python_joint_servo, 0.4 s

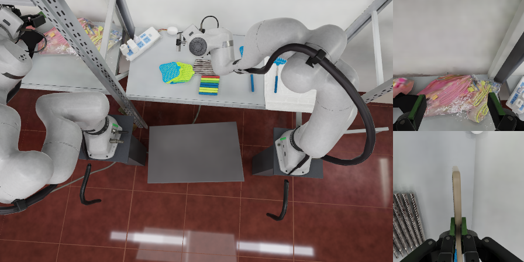R joints 52 25 1 -115 -59 146 14, 449 20 118, 57 -3 -82, 82 1 57, 10. L joints 8 -68 40 -171 4 158 41, 352 684 387, 84 -1 -55, 0 -100 1, 91. Camera -275 4 1257, 23 1 -97, 8 -100 1
right.servo_j([0.913, 0.436, 0.020, -2.002, -1.030, 2.546, 0.236])
right.gripper.move(0.010)
left.servo_j([0.136, -1.186, 0.693, -2.992, 0.076, 2.764, 0.714])
left.gripper.move(0.091)

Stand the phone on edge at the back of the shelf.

right.servo_j([0.710, 0.514, 0.121, -1.888, -0.721, 2.583, -0.150])
right.gripper.move(0.000)
